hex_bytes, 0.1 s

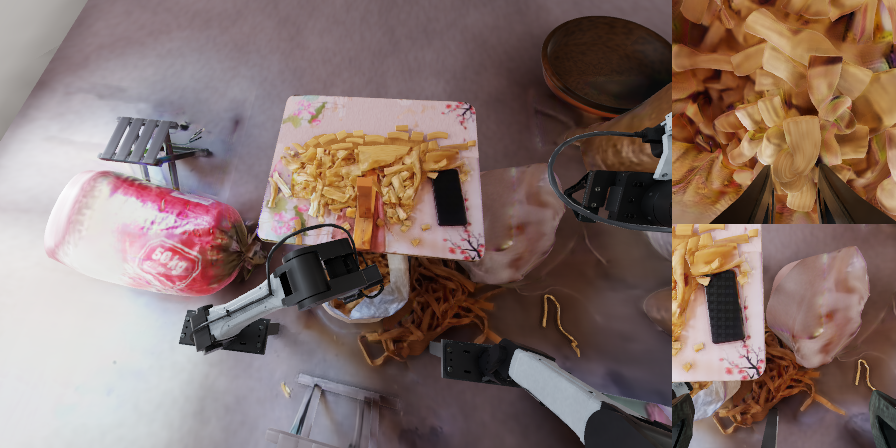R 382 408 176, 7 87 48, 99 -1 -12, 98. L -10 964 121, 2 98 17, 38 15 -91, 27. Camera 731, -5 94 33, 100 5 0

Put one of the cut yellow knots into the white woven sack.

8008008008008008000007F77FF7FF8008008009E8
